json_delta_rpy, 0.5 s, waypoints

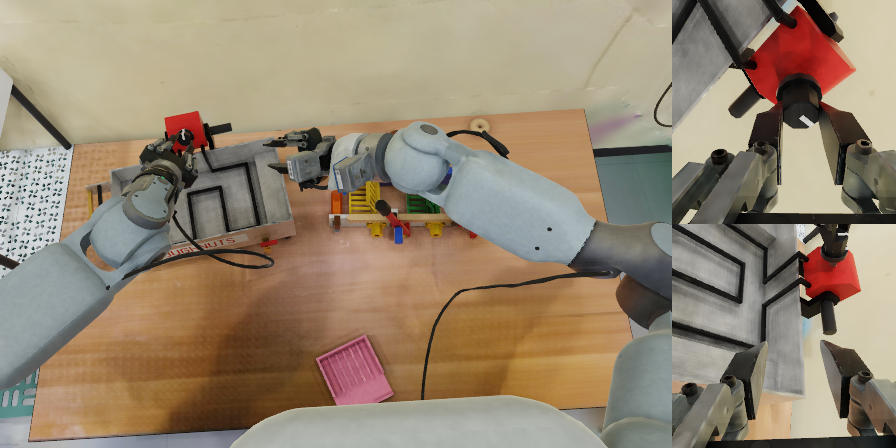R 570 116 166, 37 78 -50, 69 13 71, 37. L 603 270 177, 83 -4 -56, 37 78 50, 22. Camera 101 26 965, 38 -2 -92, -6 -100 0

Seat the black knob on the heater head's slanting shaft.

{"right": {"position": {"x": 0.0, "y": -0.2, "z": -0.1}, "grip": 0.38}, "left": {"position": {"x": 1.3, "y": 1.5, "z": 2.4}, "rotation": {"roll": 0.0, "pitch": -0.3, "yaw": 0.6}, "grip": 0.00}}
